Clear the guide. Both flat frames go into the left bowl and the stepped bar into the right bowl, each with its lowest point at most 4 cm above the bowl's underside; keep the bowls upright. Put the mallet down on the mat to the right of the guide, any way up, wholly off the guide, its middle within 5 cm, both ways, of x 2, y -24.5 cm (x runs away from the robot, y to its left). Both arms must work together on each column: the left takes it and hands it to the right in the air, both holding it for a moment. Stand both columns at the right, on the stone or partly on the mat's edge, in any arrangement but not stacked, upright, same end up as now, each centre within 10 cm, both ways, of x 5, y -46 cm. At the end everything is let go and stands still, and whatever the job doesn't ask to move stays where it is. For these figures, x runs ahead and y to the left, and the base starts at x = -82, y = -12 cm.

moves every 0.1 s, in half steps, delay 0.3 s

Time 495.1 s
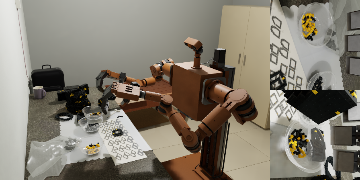C520 R452663698498584446596485474042e551670807 L476653602490597522428508432068e576676531 E491543

R485482508503506490500e437366509
R485492500503506488500e435382494
R487498496505506491500e438400484
R490506493505506491500e443420480
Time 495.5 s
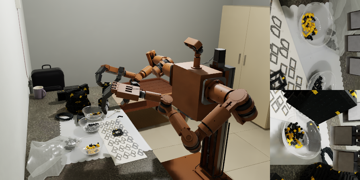C520 R449656705499584446593481469042e542640816 L475653602490597522428508432068e576676531 E491543

R492508491504504493500e452438478
R494508492504502495500e464456481
R497504495e479476488
Re491490495
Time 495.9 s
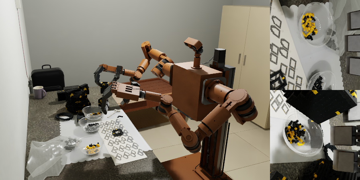C520 R446656705503586449590476464042e530621813 L475653602490597522428508432068e576676531 E491543

hold
hold
hold
hold
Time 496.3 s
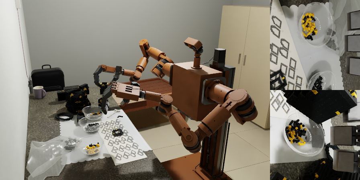C520 R446656704503586449590475463042e526616811 L475653602490597522428508432068e576676531 E491543

R498498501e500500500
R493492504499502502500e507510504
R485482510501504504500e518526511
R476476518500504506500e531542515
R468466526499504510500e539556517
R462460537501506513500e545570517
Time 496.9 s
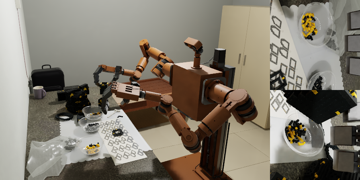C520 R445656704503586450590476463042e527618812 L476653602490597522428508432068e576676531 E491543

R459456549502510515500e551584512
R456462566502514513500e552590507
R454454574500514515500e552604499
R453460591502516513500e554614486
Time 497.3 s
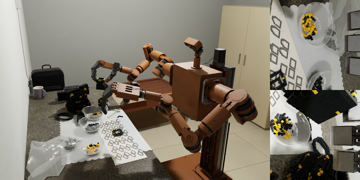C520 R438648710493586450590484460042e535631815 L476653602490597522428508432068e576676531 E491543

R455472606503518511500e553620474
R462486616502520509500e549624460
R468502624503522505500e543626444
R476522626502522501500e536624431
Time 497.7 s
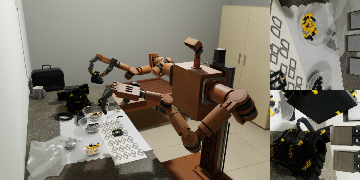C520 R428641727480586454586493450042e546652813 L476653602490597522428508432068e576676531 E491543

R483544624499520498500e530618419
R491566616497518495500e525610407
R499588604496518491500e519600399
R511598578489510488500e515584398
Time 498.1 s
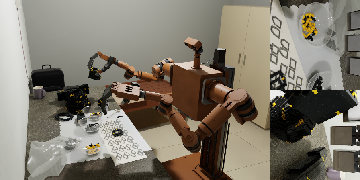C520 R422642752471587460578497437042e554677801 L476653602490597522428508432068e576676531 E491543

R512618568496510484500e508574394
R517620542490506485500e502562392
R521622521490502485500e501550396
R523616500489500487500e499540402
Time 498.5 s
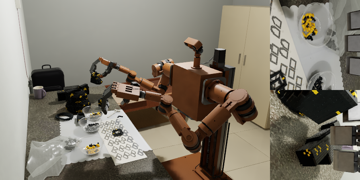C520 R422664775474588461569489428042e558698779 L476653602490597522428508432068e576676531 E491543

R520606487491498489500e499530410
R519590478490496491500e497520424
R518570474490494491500e496514441
R513550477493496494500e498508458
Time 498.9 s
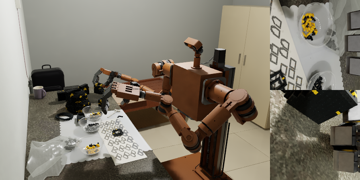C520 R426686777481588457567479428042e559707761 L476653602490597522428508432068e576676531 E491543

R506530485e499504475
R504510495e499502489
hold
hold
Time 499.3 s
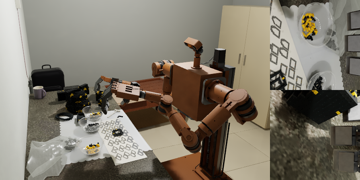C520 R429700772487587452567472431042e558710749 L476653602490597522428508432068e576676531 E491543

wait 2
R498502499
R498504499
R500504500
R500504500
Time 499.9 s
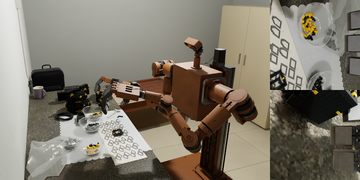C520 R430700772487587452567472431042e558710748 L476653602490597522428508432068e576676531 E491543

R500504500
R500504500
R500504500
R500504500
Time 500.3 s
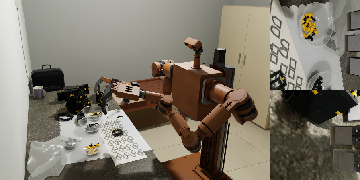C520 R429701772487587452567472431042e558710748 L476653602490597522428508432068e576676531 E491543

R500506500
R500504500
R500504500
R500504500
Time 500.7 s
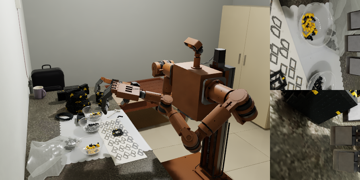C520 R429702772487587452567472431042e558711747 L476653602490597522428508432068e576676531 E491543

R500504500
R500504500
R500504500
R500506500
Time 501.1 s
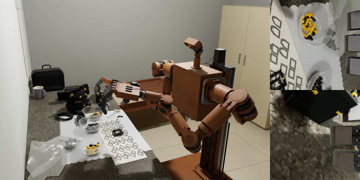C520 R429703772487587452567472431042e557711747 L476653602490597522428508432068e576676531 E491543

R500506500
R500506500
R500500500
R500500500
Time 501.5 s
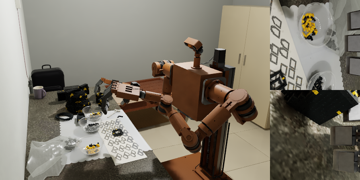C520 R429703772486586451568472432042e557711746 L476653602490597522428508432068e576676531 E491543

hold
hold
R504500499500500500534
R507500498500500500534
R505502497500500500511
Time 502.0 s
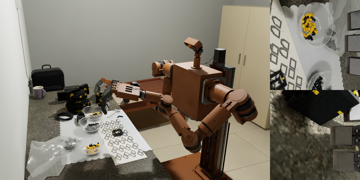C520 R429704772486586451568472432042e557711746 L476653602490597522428508432068e576676531 E491543

hold
R500480500
R500458500
R500440500
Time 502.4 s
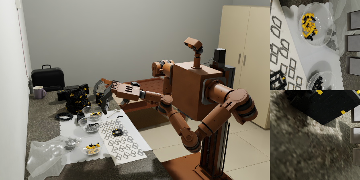C520 R430705772487586451567472432075e558711746 L476653602490597522428508432068e576676531 E491543

R500428500
R499424502
R501424504
R501458502
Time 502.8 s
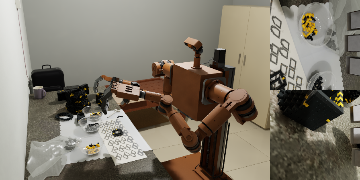C520 R430695772486586450567471432075e559710751 L476653602490597522428508432068e576676531 E491543

R499490502
hold
hold
hold
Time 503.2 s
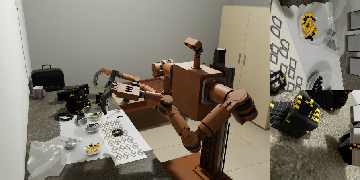C520 R430682772486586451567472431075e561707762 L476653602490597522428508432068e576676531 E491543

L497510503e504504501
L492540514502498499500e509514507
L487576530e516526517
L489606545502498501500e521536527
L499622560e526538532
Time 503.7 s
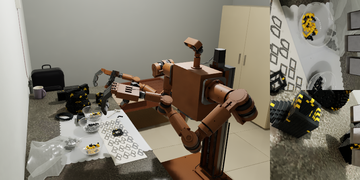C520 R430682772486586451567472431075e561707762 L475657603491597523428510431068e577678533 E491543

L512624568496504501500e525536534
L519612570495508503500e525532530
L522592560495510503500e522526525
L518556539495506503500e514516517
